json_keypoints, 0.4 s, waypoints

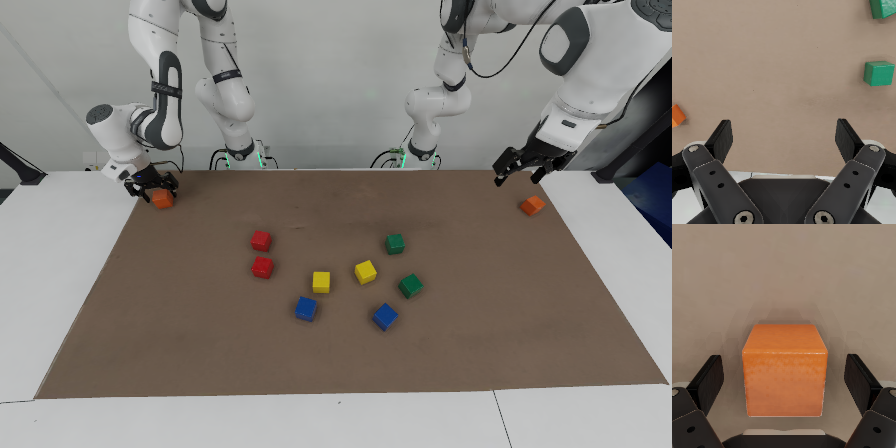R 322 -626 29, 1 0 -100, 26 -96 0, 87. L 545 421 335, -5 2 -100, 6 -100 -3, 88. Camera 988 -29 792, -58 4 -81, 3 100 2
{"right": {"points": [320.7, -626.2, 148.7, 307.8, -574.4, 28.6, 336.2, -678.0, 28.9]}, "left": {"points": [551.1, 418.2, 454.9, 547.8, 367.4, 333.6, 541.6, 474.8, 336.6]}}

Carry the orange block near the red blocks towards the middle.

{"right": {"points": [321.4, -626.4, 148.7, 312.9, -593.6, 28.7, 331.1, -658.8, 28.7]}}
